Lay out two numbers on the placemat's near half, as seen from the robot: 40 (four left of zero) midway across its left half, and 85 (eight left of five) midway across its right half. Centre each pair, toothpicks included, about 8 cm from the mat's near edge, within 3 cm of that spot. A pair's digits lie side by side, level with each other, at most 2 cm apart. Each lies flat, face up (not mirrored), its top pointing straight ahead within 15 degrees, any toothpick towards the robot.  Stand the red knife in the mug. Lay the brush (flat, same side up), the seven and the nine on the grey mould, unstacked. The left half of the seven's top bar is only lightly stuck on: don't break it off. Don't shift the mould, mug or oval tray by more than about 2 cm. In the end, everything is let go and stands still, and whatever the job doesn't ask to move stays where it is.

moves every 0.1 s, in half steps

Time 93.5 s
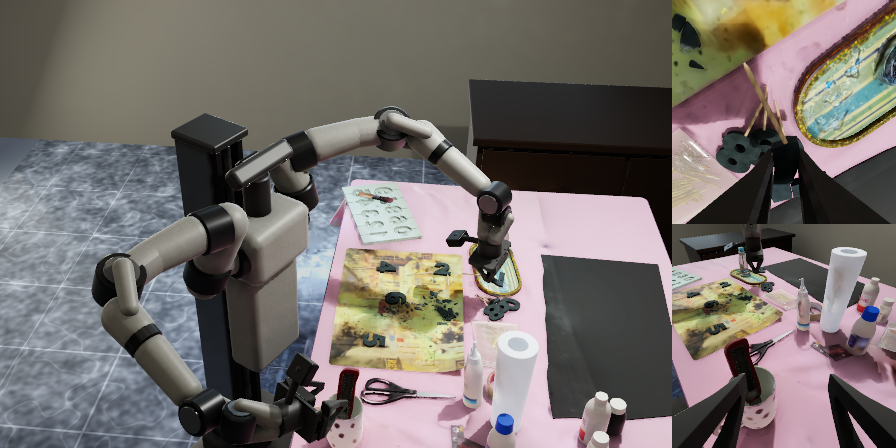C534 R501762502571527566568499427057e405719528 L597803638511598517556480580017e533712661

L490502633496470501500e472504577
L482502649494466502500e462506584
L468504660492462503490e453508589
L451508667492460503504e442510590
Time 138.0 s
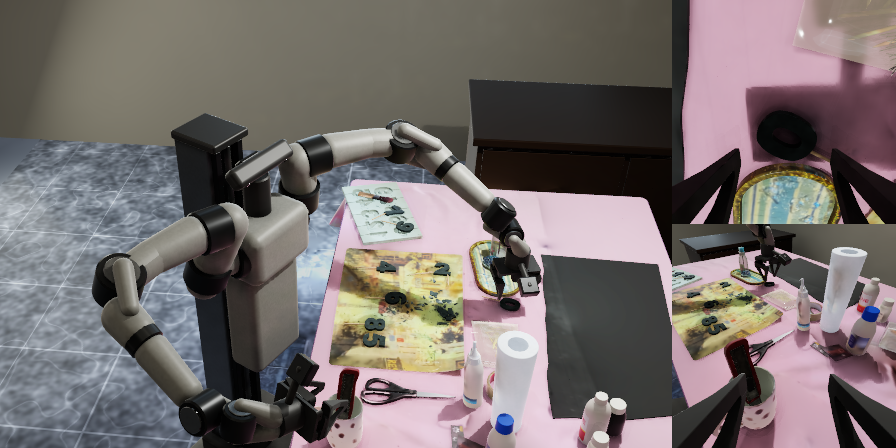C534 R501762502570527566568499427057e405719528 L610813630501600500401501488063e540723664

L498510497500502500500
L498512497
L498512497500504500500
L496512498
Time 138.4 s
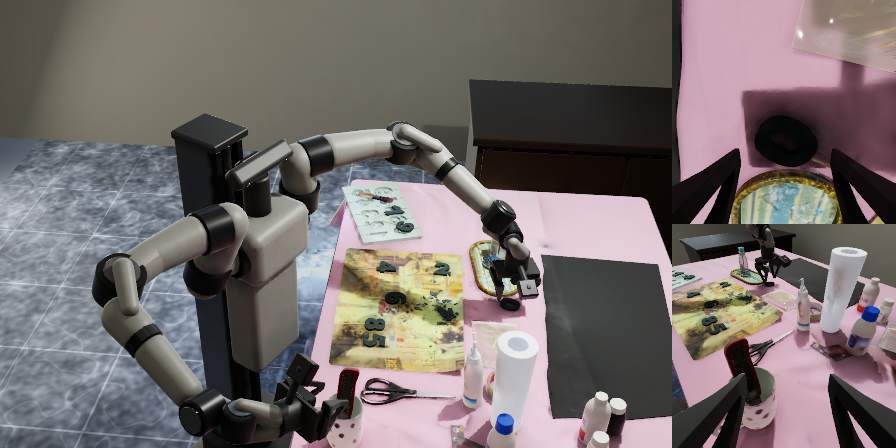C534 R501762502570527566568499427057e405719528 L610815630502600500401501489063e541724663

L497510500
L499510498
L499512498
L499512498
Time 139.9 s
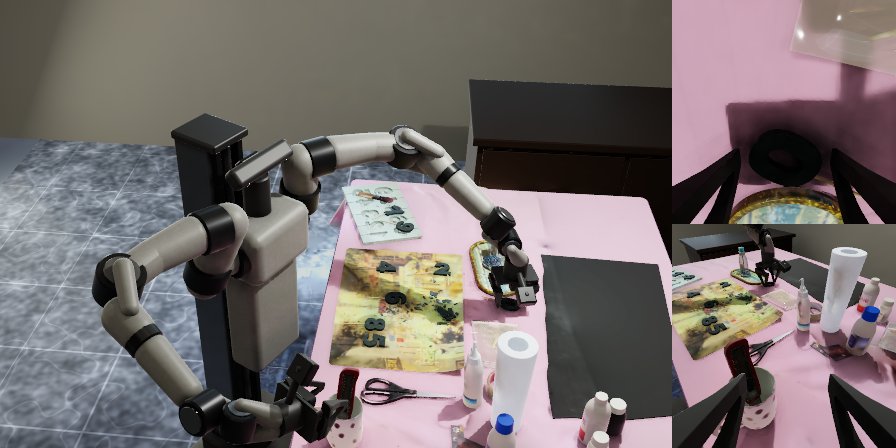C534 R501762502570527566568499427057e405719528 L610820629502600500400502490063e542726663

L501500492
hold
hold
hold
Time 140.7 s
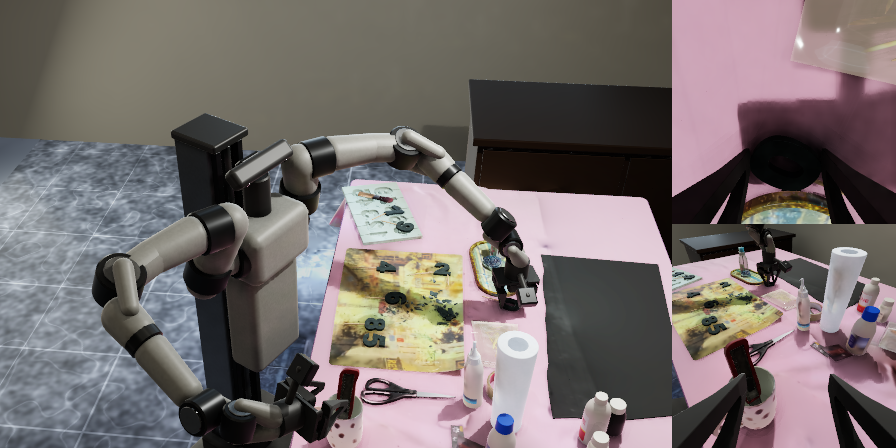C534 R501762502570527566568499427057e405719528 L611820629501600500400501490049e542726662

L497500500500500500494
L497500500500500500494
L498488501500500500504
L500474500
L491454501
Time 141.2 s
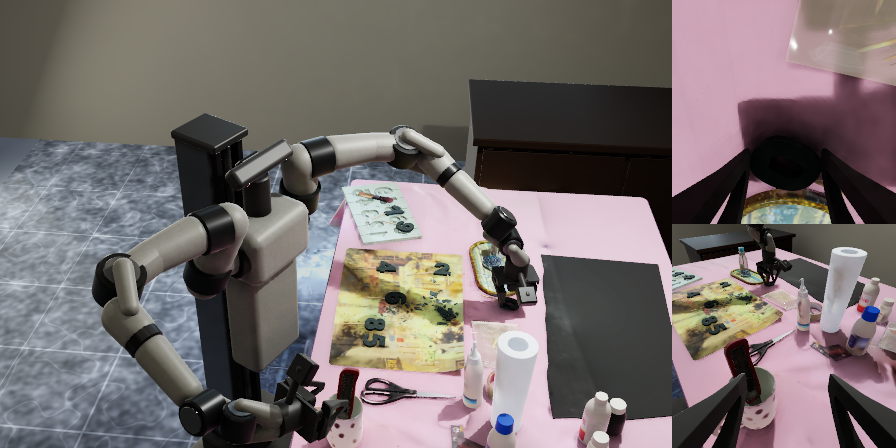C534 R501762502570527566568499427058e405719528 L610818628500600499400500490049e541725663

L487434507
L472414513
L459404518
L474434512
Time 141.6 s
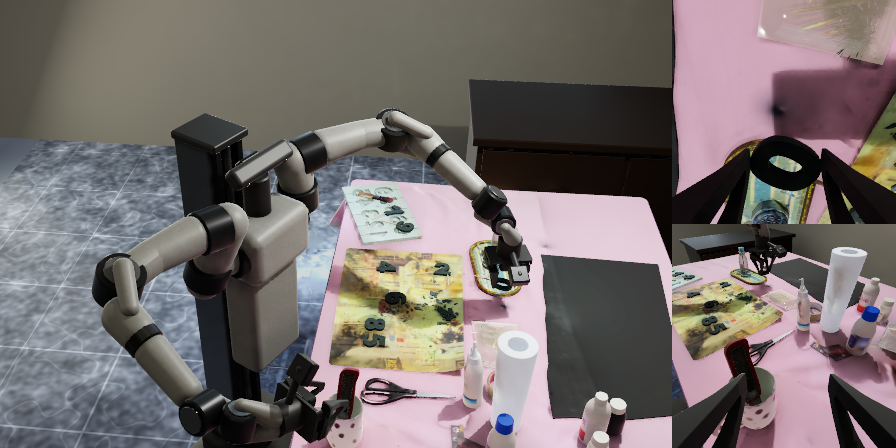C534 R501762502570527566568499427058e405719528 L604803630501600500400501491049e535717668

L494470505
L497498502
L495502504
L494502502
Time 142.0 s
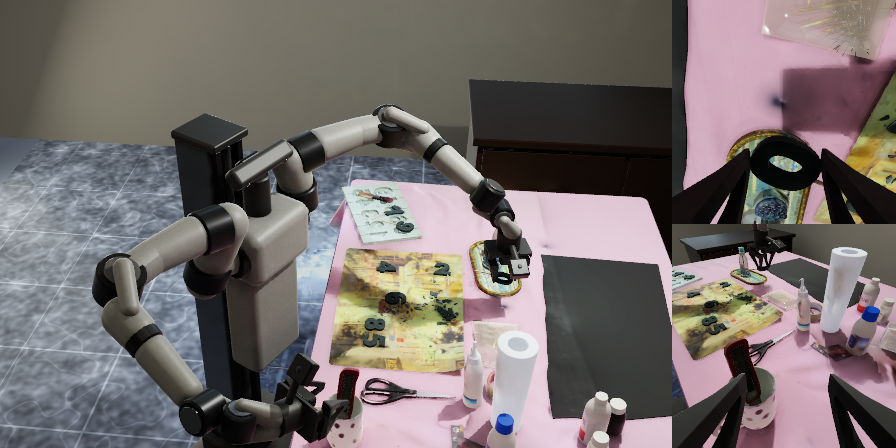C534 R501762502570527566568499427058e406719528 L604801631502600499400502491049e533716669

L496500501
hold
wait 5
L495502506e496498505
L482504526500494497500e484494522
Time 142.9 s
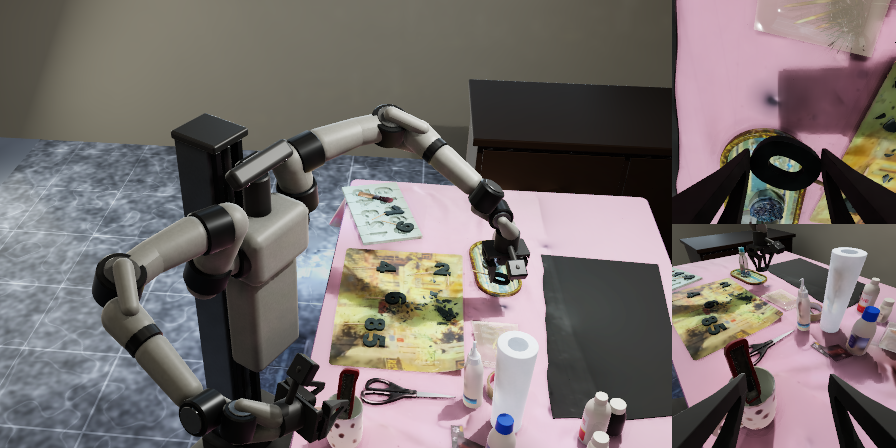C534 R501762502570527566568499427058e406719528 L602802632500600500401500490049e532715671

L460506551501484492500e464490543
L440508573502478489500e444486563
L412514586500474490500e426488576
L385518586501470492500e411494582
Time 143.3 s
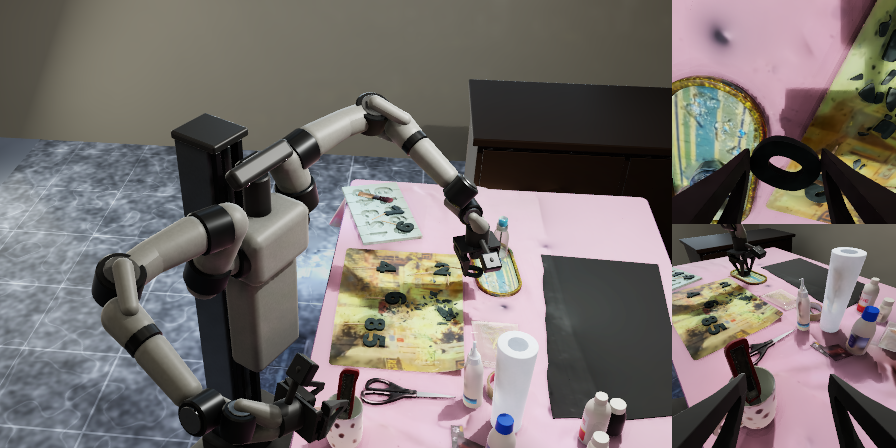C534 R501762502571527566568499427058e405719528 L585806646504600502403505475049e521714683

L361520574501470494500e401502582
L346520553499472498500e395512576
L341518534497476500500e393520568
L351514512497480502500e400526553
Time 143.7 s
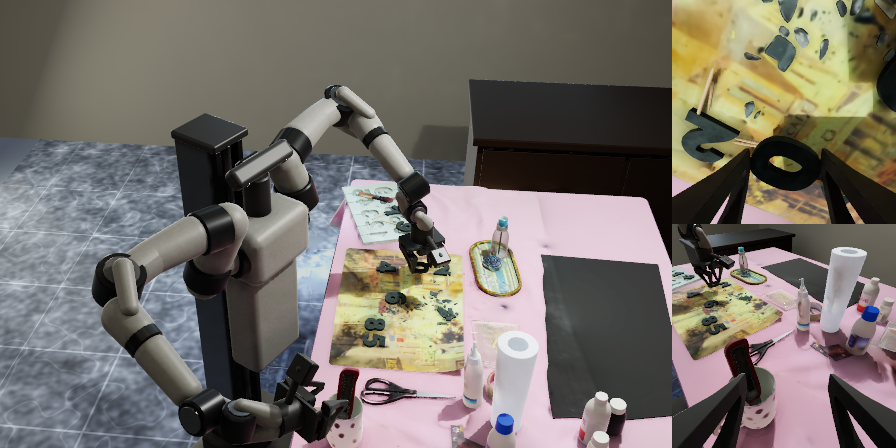C534 R501762502571527566568499427058e405719528 L552812656502600503409503458049e502716697

L367510498495484504500e413528541
L412496485494492499500e434526528
L458490483495498496500e460516517
L485498496e483506507
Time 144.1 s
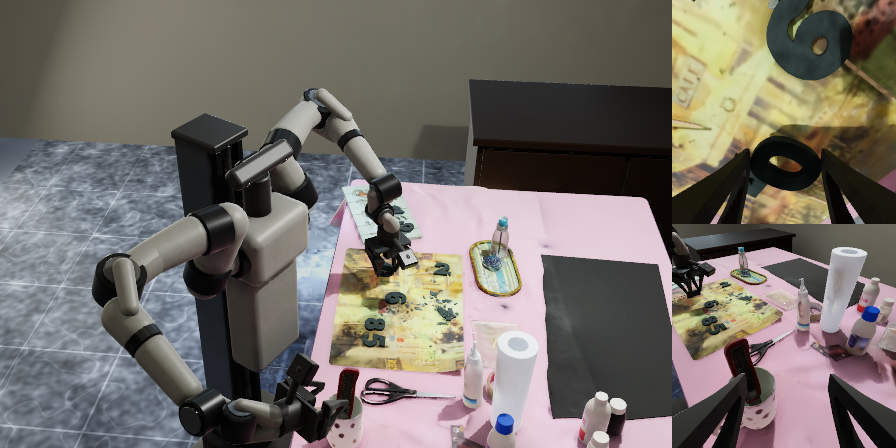C534 R501762502570527566568499427058e405719528 L534812654499600499412499453049e490720702

hold
L505498504
L507498503
L507498503
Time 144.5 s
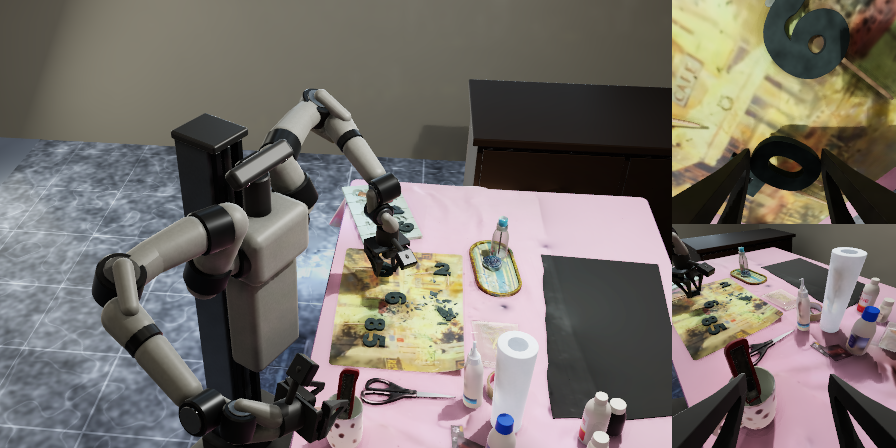C534 R501762502570527566568499427058e405719528 L534812654499600499412499453049e489720702

L506500501
L504500502
hold
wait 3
L499506498
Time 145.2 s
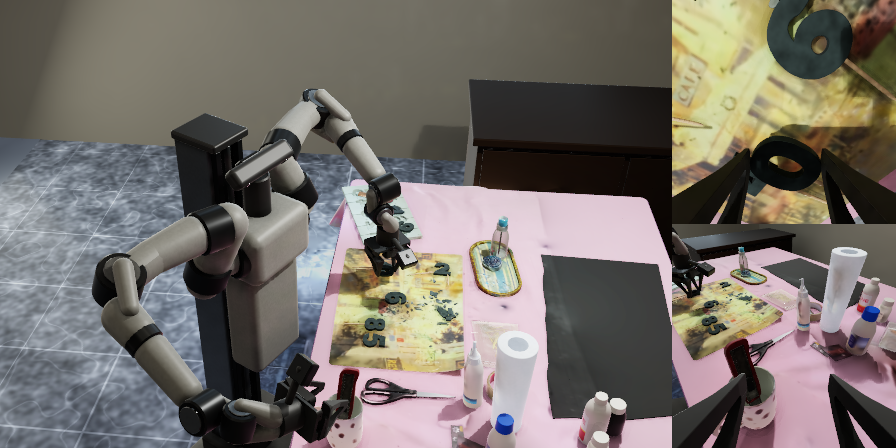C534 R501762502570527566568499427058e405719528 L534812654500600500412500453049e489720702

L500510497
L503512500500500497500
L502514503
L500512503
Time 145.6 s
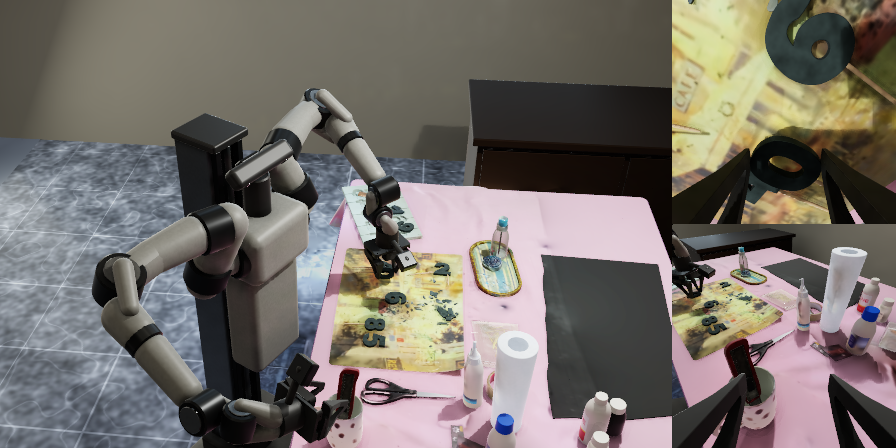C534 R501762502570527566568499427058e405719528 L534814653501600499412501453049e490720702

L501510502502500499500
L501512502
L500514503
L500514503
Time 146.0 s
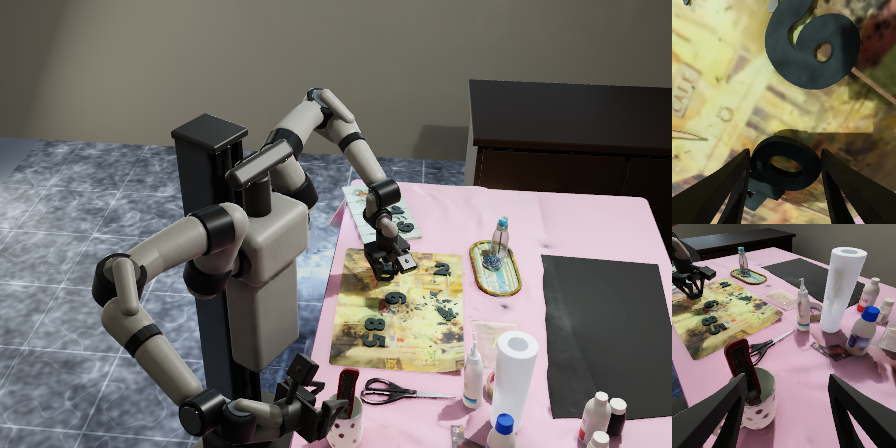C534 R501762502570527566568499427058e405719528 L534816653502600499411502454049e492720702

L500512503
L500510503
L502512503
L500514503
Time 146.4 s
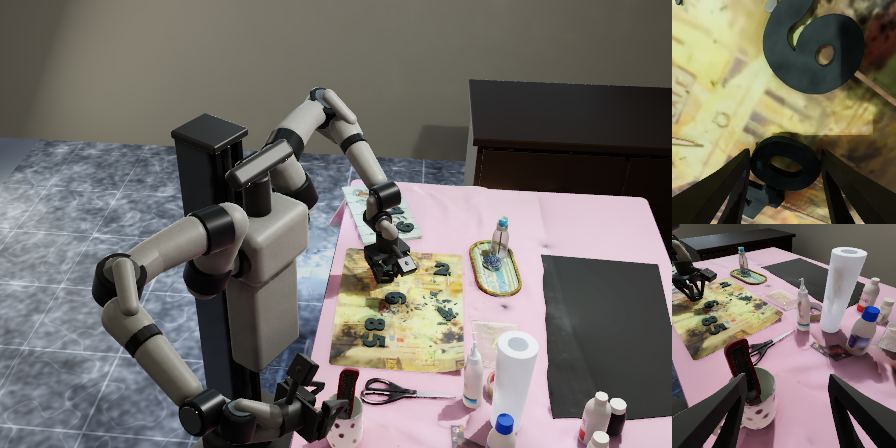C534 R501762502570527566568499427058e405719528 L535818653502600499411502454049e493719701

L500512503
L500508503
L501504504
L501504504
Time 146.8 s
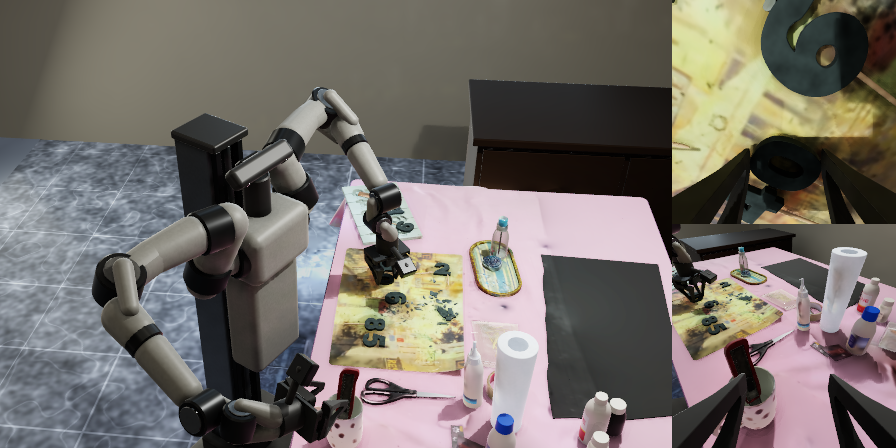C534 R501762502570527566568499427058e405719528 L534818653502600499411501453049e494719701

L500504503
L500504503
hold
hold
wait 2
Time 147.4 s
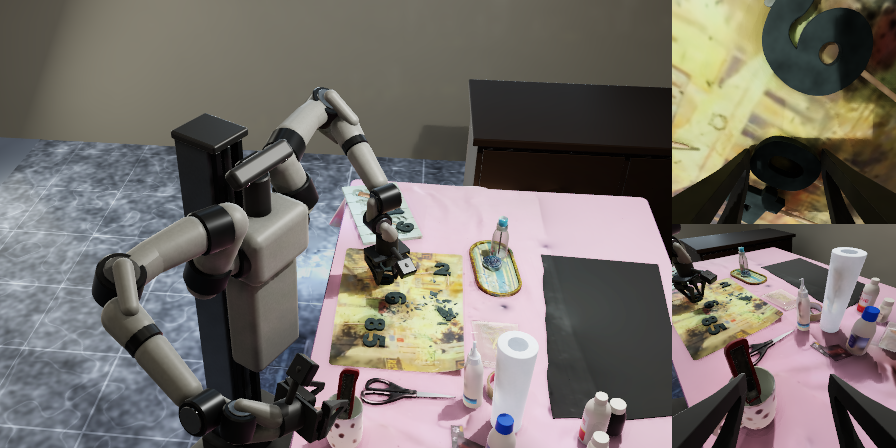C534 R501762502570527566568499427058e405719528 L534819653502600500412502453049e494719700

L500500500500502500514
L500500500500502500510
L500500500500500500505
hold
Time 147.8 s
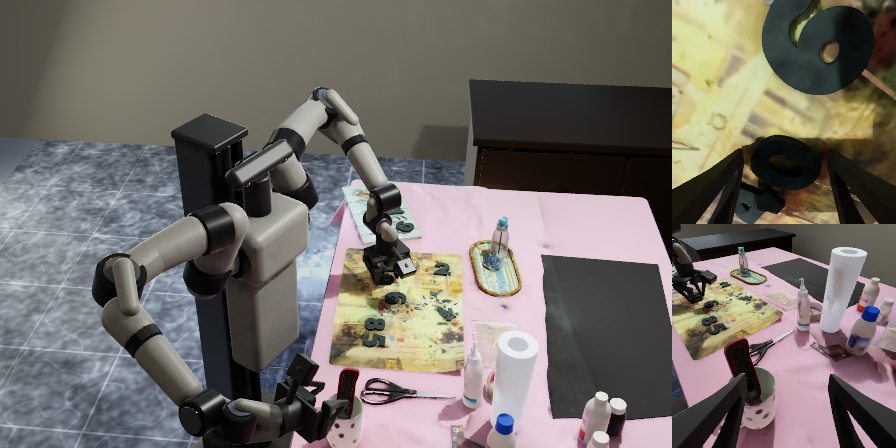C534 R501762502570527566568499427058e405719528 L534819653502600500412502453059e494719701

hold
hold
L502490499
L500480500
L502464499500500500506
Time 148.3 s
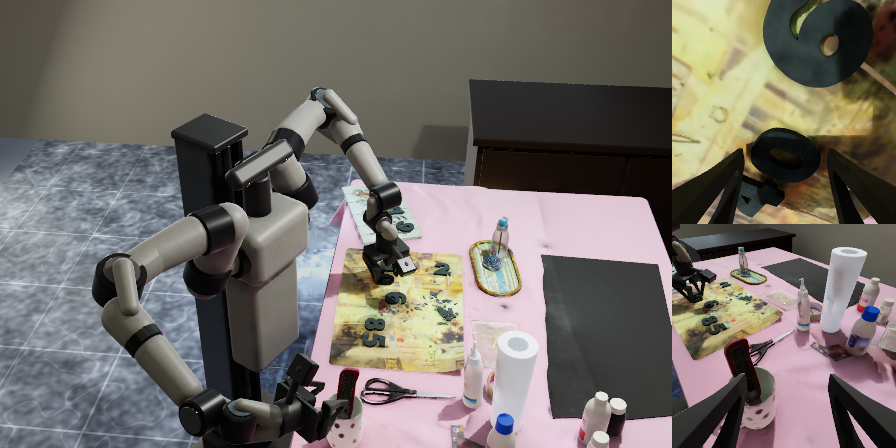C534 R501762502570527566568499427058e405719528 L534817654501600501412501453059e493719701

L503454493499502498506
L503434493
L501420494
L504446495
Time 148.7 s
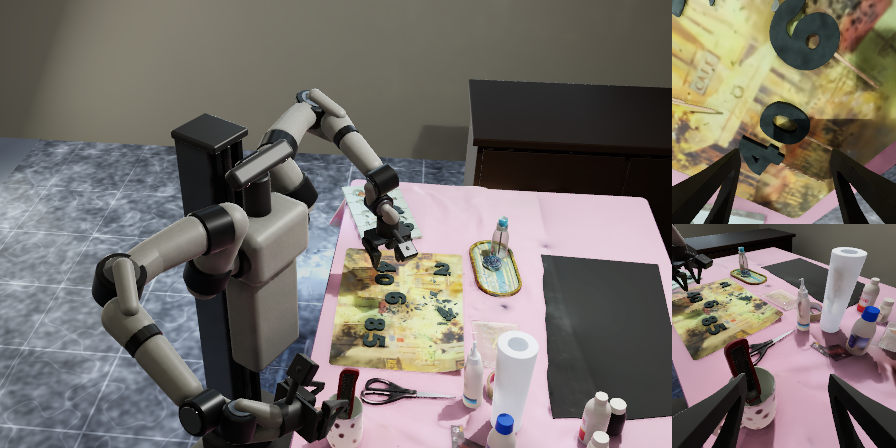C534 R501762502570527566568499427058e405719528 L535805654501600500411501454063e486722704

L502482496
hold
L496500498
L496500498
L497500500
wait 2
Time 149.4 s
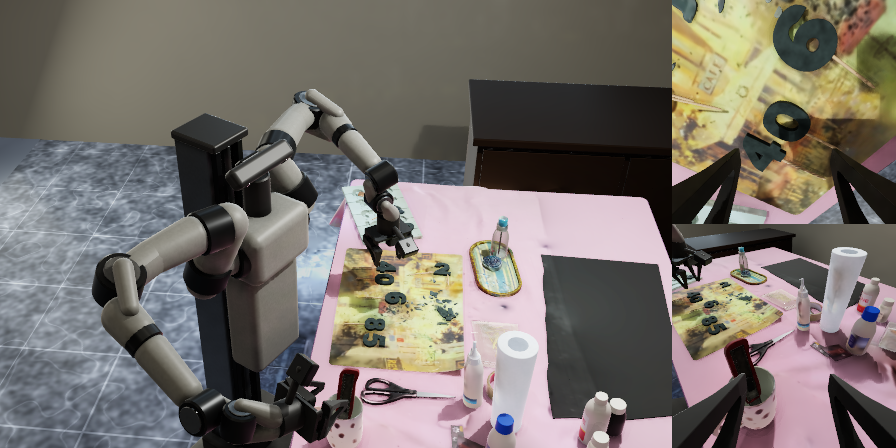C534 R501762502570527566568499427058e405719528 L535803653502600500411502454063e485722704

hold
hold
hold
hold
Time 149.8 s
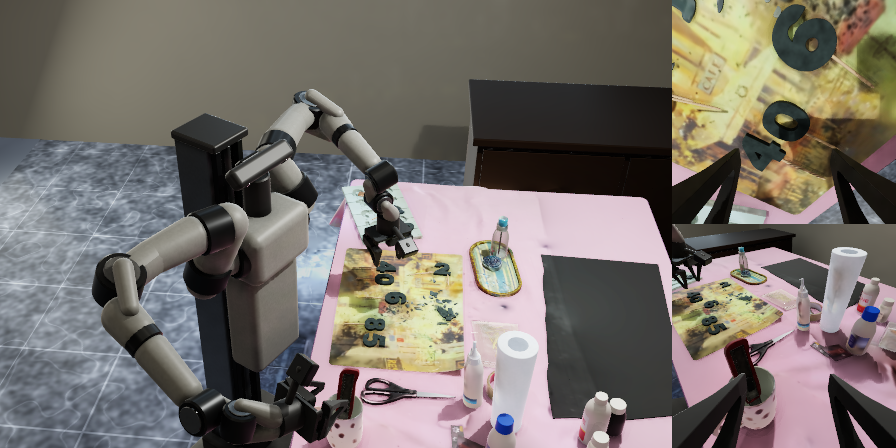C534 R501762502570527566568499427058e405719528 L535803653502600500411502454063e485722704

hold
hold
hold
hold
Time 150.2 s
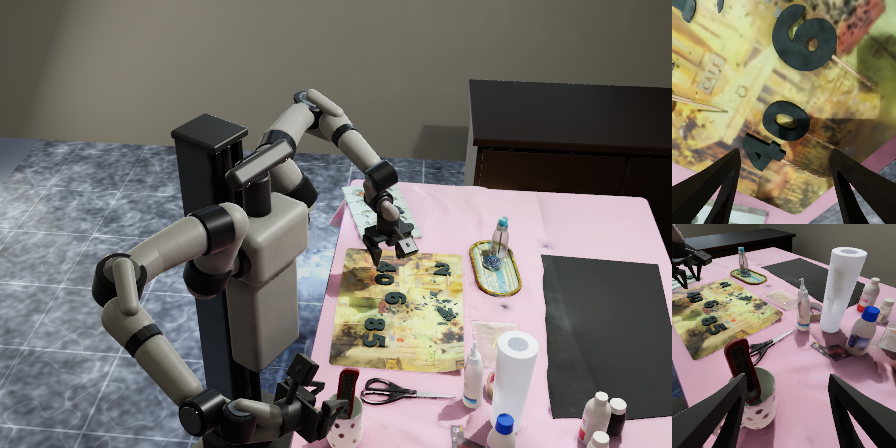C534 R501762502570527566568499427058e405719528 L535803653502600500411502454063e485722704

done
